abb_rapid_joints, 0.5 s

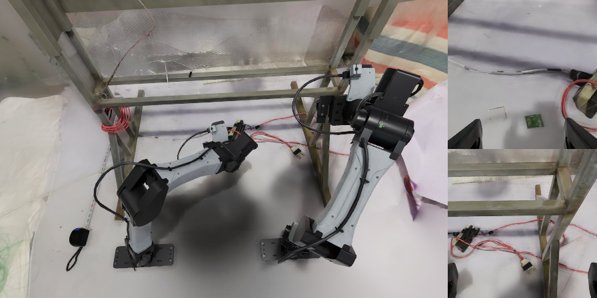R joints -31 76 113 -76 -25 -19, 285 -339 440, 82 0 -57, 0 -100 0, 98. L joints -53 109 81 -37 -54 -56, 364 -6 161, 80 29 -53, 31 -95 -5, 60. Camera -138 -32 927, 52 -1 -85, -4 -100 -2
T_ROB_R: MoveAbsJ [-30.8,76.0,113.0,-76.2,-24.8,-18.9], vmax, fine, tool0;
T_ROB_R: g_MoveTo 98.0;
T_ROB_L: MoveAbsJ [-53.1,108.9,80.9,-37.0,-53.7,-56.3], vmax, fine, tool0;
T_ROB_L: g_MoveTo 60.4;

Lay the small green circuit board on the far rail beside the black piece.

T_ROB_R: g_MoveTo 98.2;
T_ROB_L: MoveAbsJ [-53.7,116.1,74.8,-26.4,-54.2,-60.7], vmax, fine, tool0;
T_ROB_L: g_MoveTo 61.3;
